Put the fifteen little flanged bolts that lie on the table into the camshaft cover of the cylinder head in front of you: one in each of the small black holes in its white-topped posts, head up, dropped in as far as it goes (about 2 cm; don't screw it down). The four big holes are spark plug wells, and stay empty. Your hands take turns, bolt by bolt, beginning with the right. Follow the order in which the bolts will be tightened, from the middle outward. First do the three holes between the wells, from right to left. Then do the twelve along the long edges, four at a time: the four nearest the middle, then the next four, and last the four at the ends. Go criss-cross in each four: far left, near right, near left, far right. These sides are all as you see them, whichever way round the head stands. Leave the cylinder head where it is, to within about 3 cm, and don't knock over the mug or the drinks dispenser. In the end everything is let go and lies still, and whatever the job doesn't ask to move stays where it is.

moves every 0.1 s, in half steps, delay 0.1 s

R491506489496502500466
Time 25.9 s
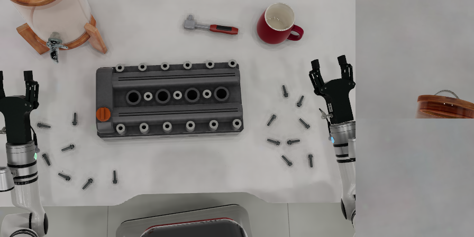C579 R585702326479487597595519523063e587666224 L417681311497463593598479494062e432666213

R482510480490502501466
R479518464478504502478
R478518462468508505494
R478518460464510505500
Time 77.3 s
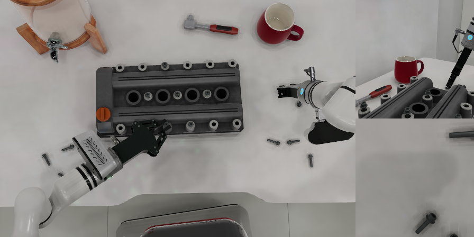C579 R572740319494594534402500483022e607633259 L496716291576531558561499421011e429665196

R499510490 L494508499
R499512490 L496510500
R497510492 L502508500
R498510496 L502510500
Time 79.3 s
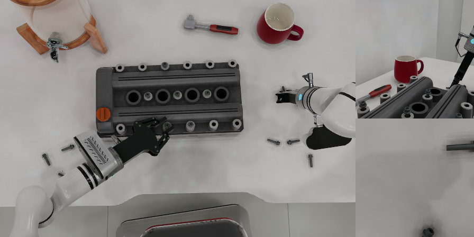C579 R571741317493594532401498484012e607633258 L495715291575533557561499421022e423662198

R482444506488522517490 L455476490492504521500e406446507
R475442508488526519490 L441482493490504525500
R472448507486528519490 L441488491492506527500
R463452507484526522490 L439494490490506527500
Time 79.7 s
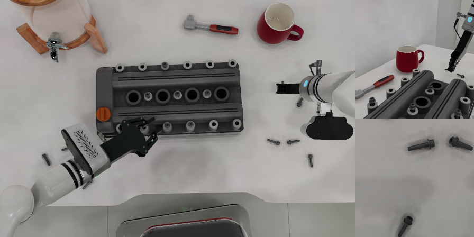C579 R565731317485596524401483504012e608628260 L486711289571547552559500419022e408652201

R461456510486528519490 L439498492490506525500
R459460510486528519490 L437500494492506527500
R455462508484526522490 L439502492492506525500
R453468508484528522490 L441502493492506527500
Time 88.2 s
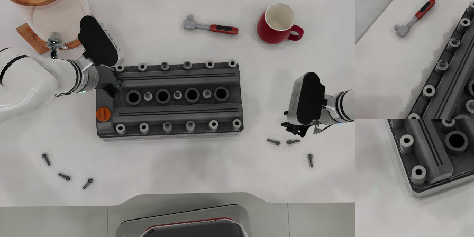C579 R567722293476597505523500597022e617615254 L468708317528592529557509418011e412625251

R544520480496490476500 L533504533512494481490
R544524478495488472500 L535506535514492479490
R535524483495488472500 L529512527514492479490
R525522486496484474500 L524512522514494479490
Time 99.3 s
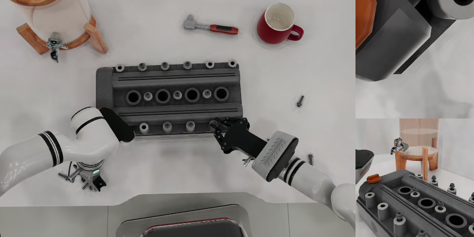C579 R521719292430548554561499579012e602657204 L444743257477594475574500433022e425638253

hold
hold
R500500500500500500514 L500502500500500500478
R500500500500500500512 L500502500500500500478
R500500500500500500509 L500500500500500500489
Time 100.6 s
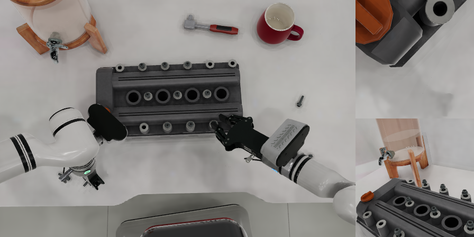C579 R524712292432553551570525567022e611651209 L447734259490598482574495432011e414631250

R526492496471518509500 L511468513510496483490
R526496494471518509500 L513470515510496483490
R524496494469520511500 L513472515510498483490
R524498494471520509500 L513474515510498483490
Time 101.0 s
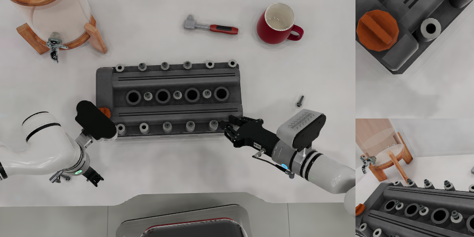C579 R529711291435559547575544548022e611650208 L450728263503599490574491433011e406627244

R526502494471520509500 L514476517510496483490
R526504496471522509500 L516478517510496483490
R526506496471522509500e494506497 L516478517510498483490
R524508496471522509500 L518478516510498483490
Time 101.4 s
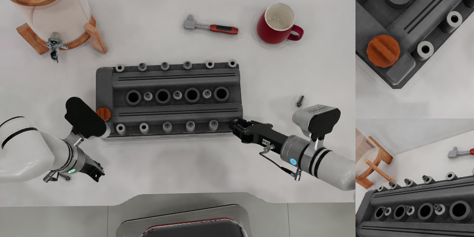C579 R535712290438565544578557525022e611650207 L454723266515599498573487433011e400625238

R522508494469524509500 L518480516512496483490
R524510496470524507500 L518482516512496483490
R522508498472524507500 L518482516513496485490
R522510496472524507500 L518482518513496485490
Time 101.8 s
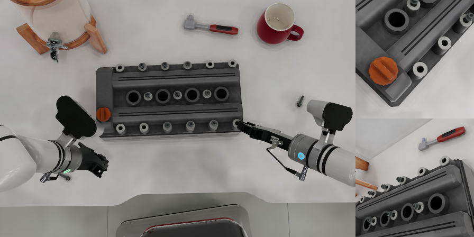C579 R539714289442571540576565496022e610651208 L458719270527596507573485433011e396624232

R522512496472524507500 L520484518512498483490
R522514498472526507500 L518486518512496483490
R522514498472526507500 L520486518511496485490
R522514498474526504500 L520486518513496485490
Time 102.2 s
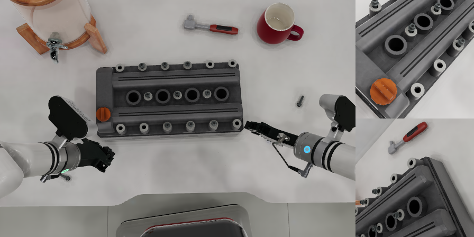C579 R544717289445575536569565468022e610651210 L462716275537591516572483432011e394625225

R522514498474526504500 L522486520513496485490e496522462
R520516496474526504500 L522490516513496485490e498524462
R520518498474528504500 L524492516513496485490
R518518498474528502500e485514511 L522492516513496485490
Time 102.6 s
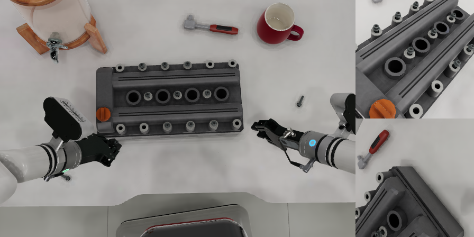C579 R548720288449580531557559443022e609653212 L467714279546585526571482432011e394629219

R518518498474530502500e485516513 L524490520515496485490
R514518497474530504500 L522492520515494485490
R516520499476528504500 L522494520515494485490
R516522501478530502500 L522496520515494487490
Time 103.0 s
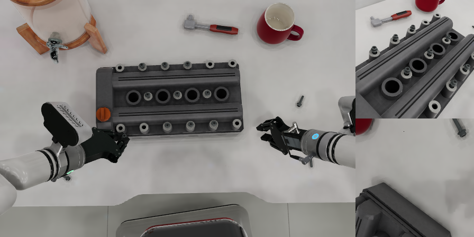C579 R551724287453584527540547422022e607655215 L472712283554576536571482431011e394633213

R514522499476530500500 L522498520515494487490
R512522497476530502500 L522500518515494487490
R512520501478530502500 L522502518515492487490
R512524499478532500500 L522504516515492489490
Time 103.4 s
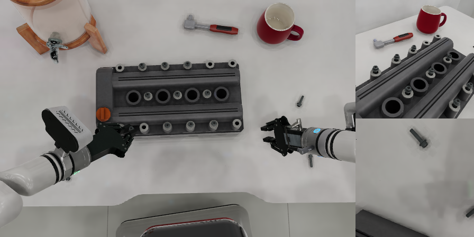C579 R554728287457588522520533408022e605657218 L476712287559566547572484432011e397639208

R508524499478532500500 L519504512515494489490
R506522499478532500500 L515506511517494490490
R504518500480532500500 L509506511515490491490e516524476
R502510502490518499500 L505504506508492495490e512516483
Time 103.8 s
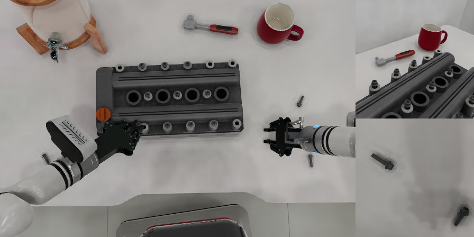C579 R556733287462591517496517402022e602659221 L479713290560556557573490433011e399643205

R500508500488518499500 L504506502508492495490
R504512500482530500500 L506506503518494498490
R502512500482532500500e473516515 L504510502516490499490e515518485
R500512500484530497500e471514515 L503506508516490503490e522524476
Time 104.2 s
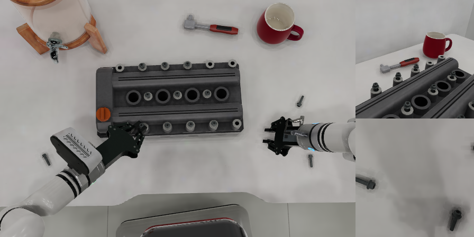C579 R557735286466593514478507403022e599660224 L480714290558550565577493437011e402646202

R496510500488522499500 L504508502513496507490
R496510500492516499500 L504510500500490498490
R502506500496508498500 L498506502
L504506496e505506493
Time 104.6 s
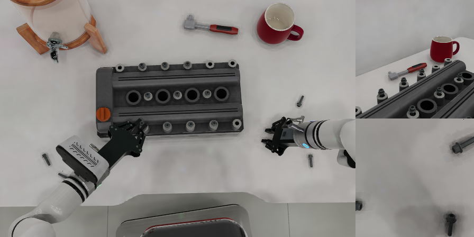C579 R556737286468594512466500406022e596662226 L481715291554547570579500439011e406650197

Le493494509
Le489492513
Le487490515
Le487490515
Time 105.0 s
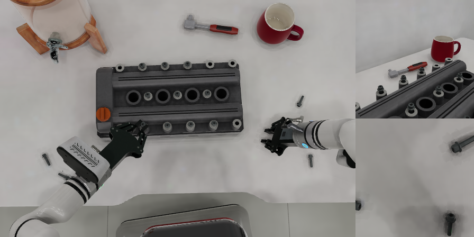C579 R556737286468594512466500406022e596662226 L481716290554548570579499439011e408652195

Le487490515
Le487490515
Le487490515
Le487490515
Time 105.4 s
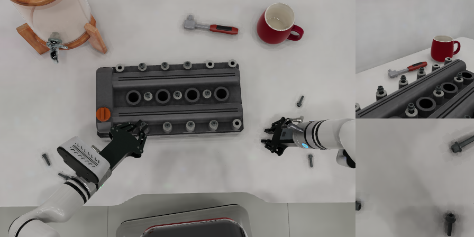C579 R556737286468594512466500406022e596662226 L481716291554548570579500439011e408652195

Le487492515
Le487492515
Le487492515
Le487492515
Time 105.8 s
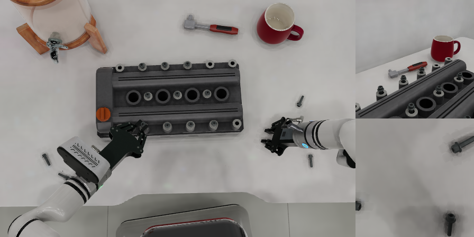C579 R556737286468594512466500406022e596662226 L481716291554548570579500439011e408652195

Le487492515
Le487492515
Le487492515
Le487492515
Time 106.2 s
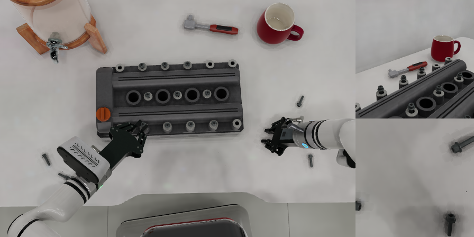C579 R556737286468594512466500406022e596662226 L481716290554548570579500439011e408652195

Le487492515
Le489492515
Le489492515
Le489492515
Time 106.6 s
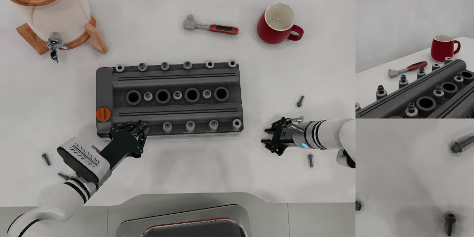C579 R556737286468594512466500406022e596662226 L481716290554548570579500439011e408652195

R510504497 L500500498
R520510494 L498502496
R524512494
R521512492 L498504498
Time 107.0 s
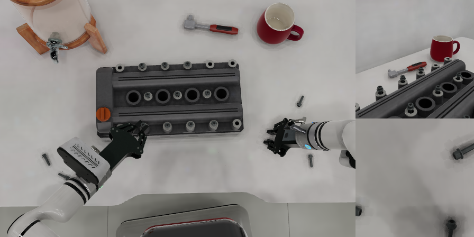C579 R559738285468594512467500406022e596662225 L481716290554547570579500439011e408651195

R518512494 L498504498
R518514494 L500504500
R510508497
R508508497 L498506498
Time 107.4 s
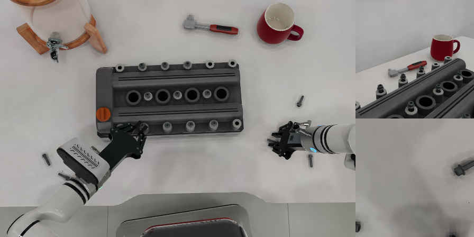C579 R562740284468594512467500406022e597662223 L481716290554548570579500439011e408651195

R506508499 L498508496
R508510499 L500508498
R506510499 L500508502
R504510500 L502510502
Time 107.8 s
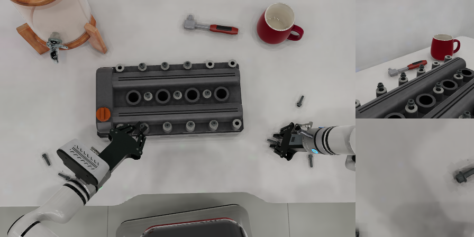C579 R563742284468594512467500406022e597662223 L480717290554547570579500439011e408652195

R502510500 L502510502
R500506500 L502508500
L500504500
hold
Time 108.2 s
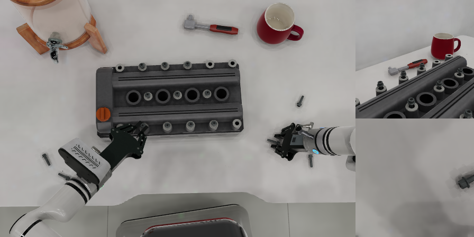C579 R564743284468594512466501406022e597662222 L481718290554548570579500439011e408652196

hold
R498502500500502502478 L502502500500500500514
R498502500500502500478 L500502500500500500512
R500500500500500500489 L500500500500500500509
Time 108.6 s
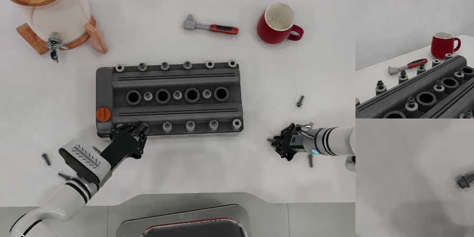C579 R564743284468594512466500406012e597662222 L481719290554548570579500439021e408652196

R500500500500500500489
R500484502502496502489 L494486497498498500500
R498470504506494501490 L487474495496496500500
R499462508516486503490 L475476492490492501500
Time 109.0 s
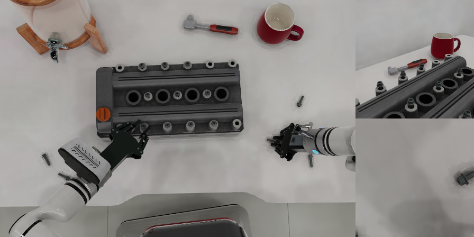C579 R563740285467593513468502405012e598661221 L480716290553548570580499440022e408651194

R497462510525478506490 L465488487482490502500
R497464514529476505490 L460496484480488502500
R496464518529478505490 L460500484480486502500
R490466521528476503490 L460504484480486502500
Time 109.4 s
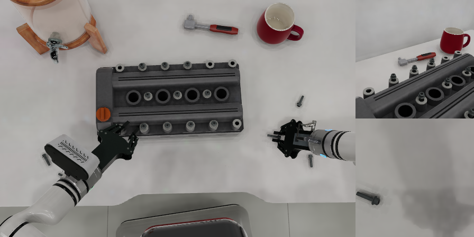C579 R561733287460588524485520403012e601660215 L473714288547558567585493447022e406649190

R488466523530476501490 L460506486480486502500
R484468526530476501490 L460508484480486502500e506502483
R482470528530478501490 L462508483480486502500e509504485
R481472530530478499490 L466510483480486500500
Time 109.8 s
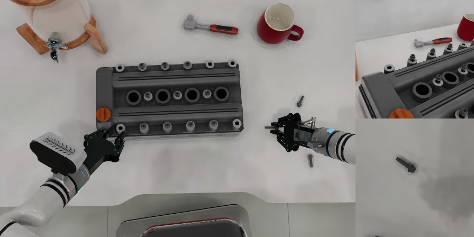C579 R558726293454581535503541409012e602659211 L464716285539568562590487458022e406648188

R479474530530476497490 L466508485480486502500
R477474530530476495490 L464510485480486502500
R477476530530478495490 L467508489482488502500
R475476532531478493490 L465510487480488502500
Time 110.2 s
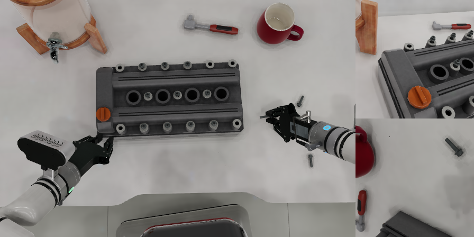C579 R554721299449574544521560422012e601659210 L457718282532577556594483470022e406648188

R473478533531478493490 L465510487480486502500
R471480533529478491490 L465510487480486502500e496502516
R471482533529480491490 L467510487482488502500
R469480535531478489490e483512510 L467510489482488502500
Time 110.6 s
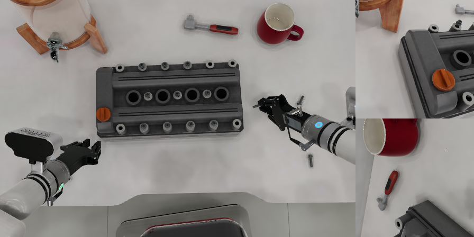C579 R548717306447567551537573442012e600660210 L450720279527584547596480482022e404647192

R469482533529478487490 L465514487480486502500
R467482535529480487490 L463514487480486502500
R467484533529480485490 L463514487480488502500
R469486533529480485490 L461514490480488502500
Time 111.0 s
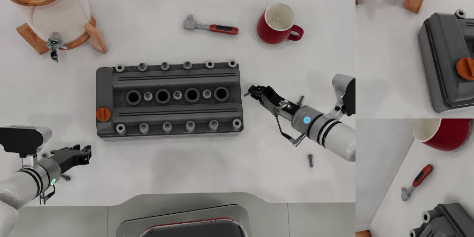C579 R542714312445562556552578466012e598661213 L443723276522590537598479494022e402646197

R467486533529480483490 L463514489480486502500
R467488533529480483490 L465514487480486502500e498500526
R465488533528480481490 L465514487480486502500
R467490533526482481490 L467514489480486502500
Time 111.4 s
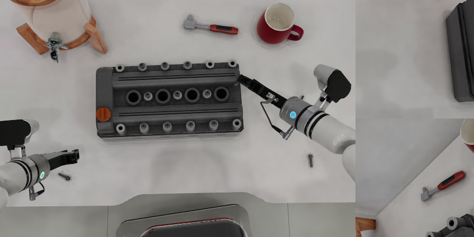C579 R536712319444557560566575491012e597662217 L435727273517595525598480507022e401645203

R465490531528480481490 L467514489480488502500
R467494531528480479490 L465514491482488502500
R467498531526482479490 L465516489480486502500
R469498529526482479490 L467516489480486502500
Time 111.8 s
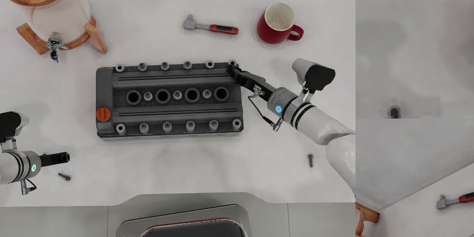C579 R529711325444553563576563515012e595663222 L429730271514598513597483519022e401644209

R470500525528482477490 L471514491482486502500
R474502521528482475490 L475512492482486502500
R475504516526482477490 L479510494480486502500
R481504514526484477490 L486510497480486500500
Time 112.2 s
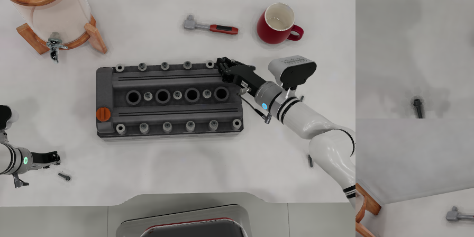C579 R524712329444550566582544537012e594663226 L422733269512599500594489531022e401644216

R485506511524484476490 L488510497480486500500
R491504507515490485490 L496506496488492501500
R492502503515490485490 L498504498490494501500
R492506503522488478490 L493506495484490501500
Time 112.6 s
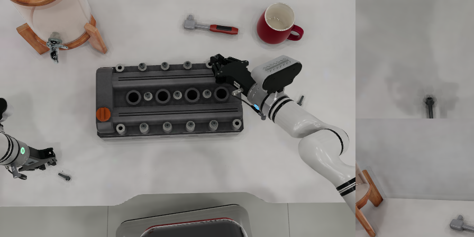C579 R522713330444549567583527549012e593663228 L420735268512599491592493539022e403643224

R492504503515492485490 L496504498488492501500
R492504501513492487490 L500502500488492499500
R494506501518488480490 L498506496484490499500
R494508499516488482490 L498508498486492501500
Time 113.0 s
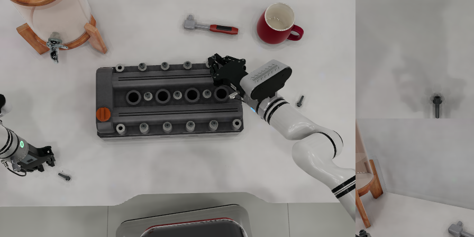C579 R520714330446548569581508558012e593663228 L418736267512598481589498546022e406643230

R496508500513492487490 L502508500492494499500
R500504502507496493490 L502504500
hold
hold
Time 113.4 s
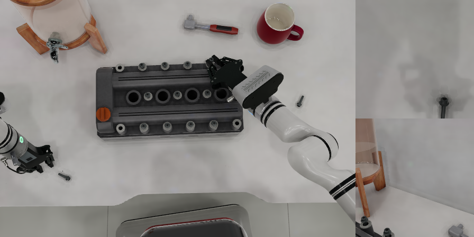C579 R519715330446547570579501561012e593663228 L418737267512597478587500549022e408642234

hold
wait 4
R500502500 L497504506
R502504498 L493508513
R502504498 L494510517
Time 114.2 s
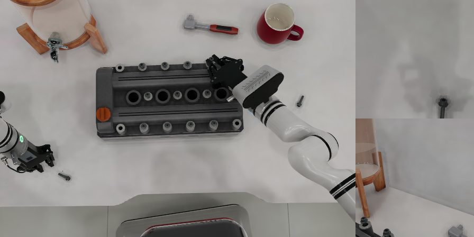C579 R519715330446547570579501561012e593663229 L418738268513597478587500549022e409642235

R502504500 L494510517
R500506500 L494512517
R500506500 L495512514
L499506510
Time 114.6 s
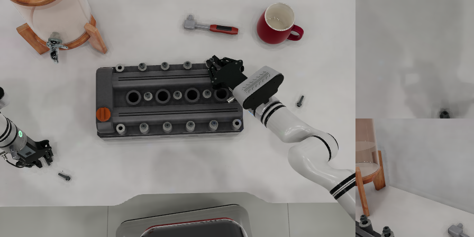C579 R520716330446547570579501561012e594663229 L416740271513597478587500549022e411642239

R500504500 L499506506
R502506498 L497510508
R502506498 L497512506
R500506500 L499510506
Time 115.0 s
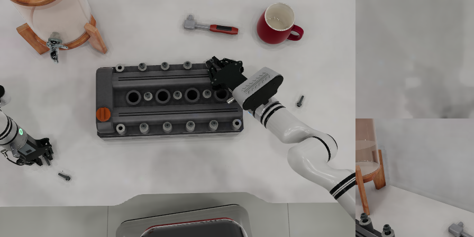C579 R520717330446547570579501561012e594662229 L416742272513597478587500549022e413642241

R498508502 L498510504
R498510502 L500510504
R498508500 L500506502
hold
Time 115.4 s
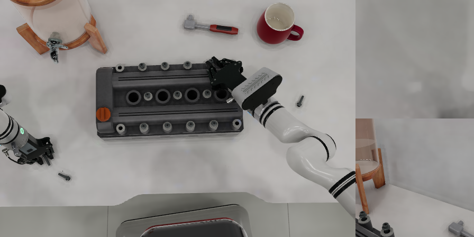C579 R520719330446547570579501561012e594662230 L416743272513597478587500549022e414642243

hold
hold
R500500500500500500514 L500502502500500502478
R500500500500500500512 L500502502500500502478
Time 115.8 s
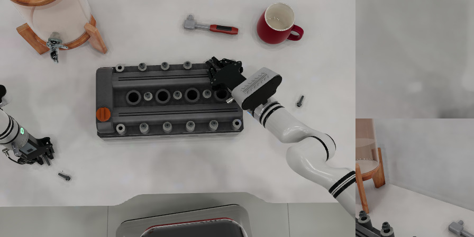C579 R520719330446547570579501561013e594662230 L416743273513597478587499549012e414642243

R500500500500500500509 L500500500500500500489
L500498500500500500489
R506488495496500498500 L500484502502502498489
R511476489494502497500 L502470504504506496490
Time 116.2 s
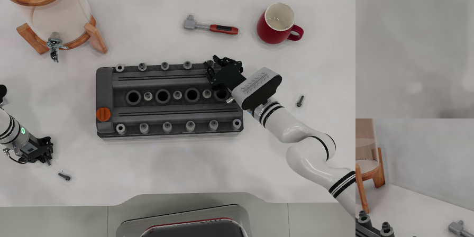C579 R520718330446548569579501561022e594663228 L417742273513597479588499548011e413642242

R527476469487504495500 L509454513509510493490
R542488452481506494500 L518446524515514491490
R537494464487506495500 L514462519511510493490
R539500464487504495500 L514470519511510493490
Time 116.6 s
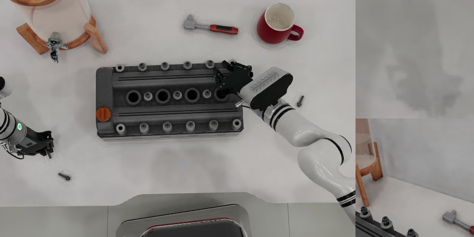C579 R526714324450556566581503558022e594663222 L420734277517597485591490540011e409640238

R548506453481506494500 L525466528515514491490
R545506462485506491500e510496475 L523468528513510491490
R542508460485504491500 L523474528513510491490
R550510453481506494500 L527472534517514490490
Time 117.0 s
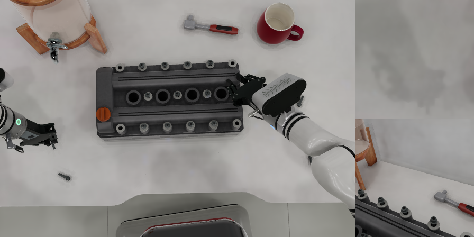C579 R534715316455565561583506555022e596662217 L425728283522597493593481530011e407639236

R545510462485506493500 L525476532515510493490
R544512460485506493500e508494481 L523478532515510493490
R550512453481506492500 L530476539519512492490
R542512460483506494500 L527480534515510493490
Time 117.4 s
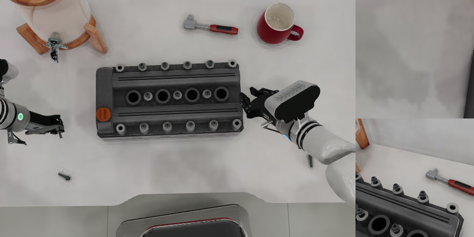C579 R544718307461574554586508550022e599660214 L431723291528596503594472519011e406639235

R541512462485504493500 L527482532515510493490
R548516453481506492500 L532480539519512492490
R544514460485506493500 L531484533517510492490
R542512460485504493500 L531486531518508494490
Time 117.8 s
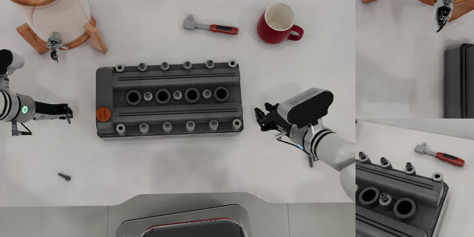C579 R552720299467581547588510546022e603658212 L437719298533594512594466507011e406640234

R550516453481506492500 L534484539522510494490
R545514462485504493500e507492491 L529486533518510494490
R542516460485504493500e505494489 L529490531516508495490
R548520453481508494500 L536488541522510494490
